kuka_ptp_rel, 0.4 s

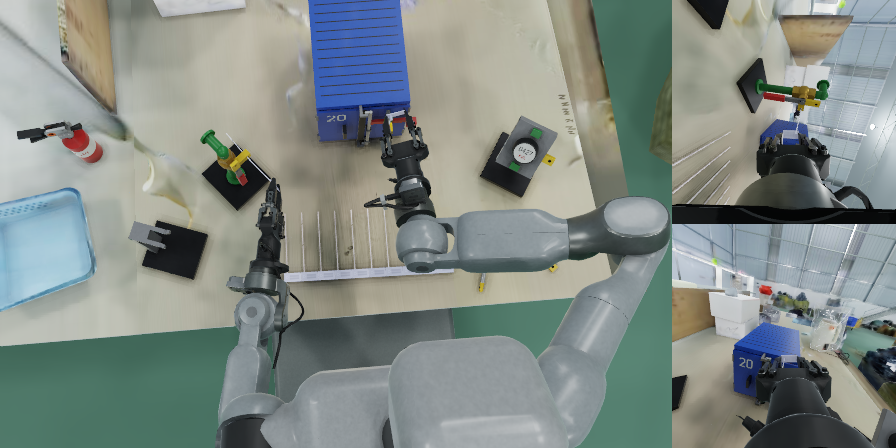R joints 12 49 -75 118 82 -1 77, 583 -73 240, 94 5 -33, 12 -97 22, 37. L joints 86 -72 -24 -111 -110 -2 0, 482 190 137, 98 -15 -13, 15 14 98, 37. Camera 109 85 1492, 20 -1 -98, -8 -100 0

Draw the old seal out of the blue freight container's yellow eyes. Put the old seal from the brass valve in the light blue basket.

R: PTP_REL {A1 5.74, A2 -6.68, A3 1.49, A4 4.71, A5 3.02, A6 -4.98, A7 -8.82}
R: GRIP(33.6)
L: PTP_REL {A1 5.38, A2 -0.13, A3 4.73, A4 -2.88, A5 2.89, A6 -4.54, A7 3.81}
L: GRIP(34.1)
